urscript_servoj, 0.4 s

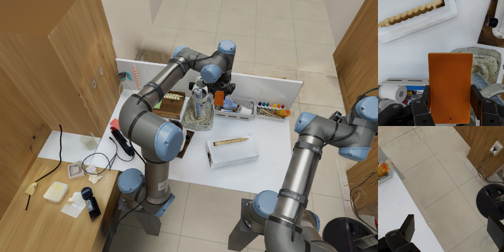R joints -106 -55 -111 -77 82 15, 286 -561 416, 40 -26 -88, -55 -84 0, 88. L joints -112 -101 -81 -88 90 155, 483 -35 292, -1 0 -100, -4 100 0, 49. Camera -382 -25 1265, 56 9 -82, 17 -99 0
servoj([-1.8505, -0.9625, -1.9362, -1.3380, 1.4342, 0.2575]) # right
rq_move(0) # right
servoj([-1.9566, -1.7682, -1.4218, -1.5329, 1.5654, 2.7025]) # left
rq_move(113) # left

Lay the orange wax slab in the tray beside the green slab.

servoj([-1.6100, -1.5005, -1.7987, -1.4180, 1.5712, 3.0778]) # left
rq_move(229) # left
